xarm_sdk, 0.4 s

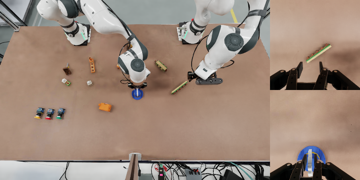R 505 26 59, -2 -1 -100, -2 100 -1, 22. L 502 388 203, 0 -1 -100, 2 -100 1, 46. Camera 826 28 928, -33 -2 -94, 0 100 -2
right.set_servo_cartesian([505.3, 25.9, 59.0, -179.6, -1.2, -179.0])
right.set_gripper_position(214)
left.set_servo_cartesian([501.6, 388.2, 203.3, 179.6, 0.1, 1.1])
left.set_gripper_position(438)

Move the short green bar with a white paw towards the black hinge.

right.set_servo_cartesian([504.7, 24.3, 75.8, -179.5, -1.2, -179.2])
right.set_gripper_position(209)
left.set_servo_cartesian([501.8, 388.4, 203.3, 179.6, 0.1, 1.1])
left.set_gripper_position(434)
